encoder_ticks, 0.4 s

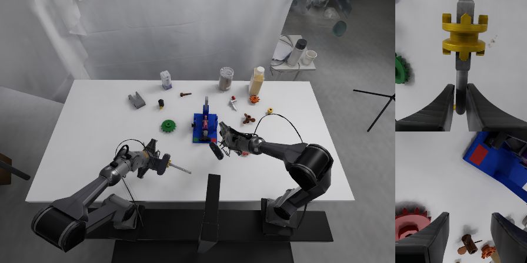R joints 60 95 -48 -47 34 -41, 308 -119 91, 55 -2 -83, 72 52 46, 42. L joints -26 58 -26 0 32 88, 205 201 99, 43 -19 -88, -80 36 -47, 10. Camera -173 38 927, 52 -2 -85, -1 -100 2
2731,3128,1498,1517,2434,1587,42,1753,2713,1753,2046,2412,3054,10

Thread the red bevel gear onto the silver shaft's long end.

2732,3122,1502,1575,2564,1371,42,1753,2713,1753,2046,2412,3054,0
